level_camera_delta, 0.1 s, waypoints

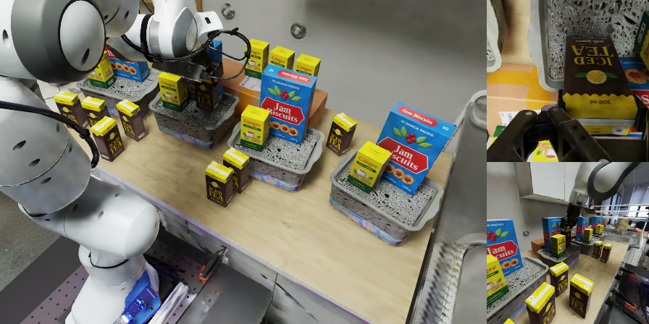R -97 582 867, 17 92 34, -90 0 43, 61. Camera 790, 2 73 68, 100 -2 0

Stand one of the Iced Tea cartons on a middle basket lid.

R499509498500501500461
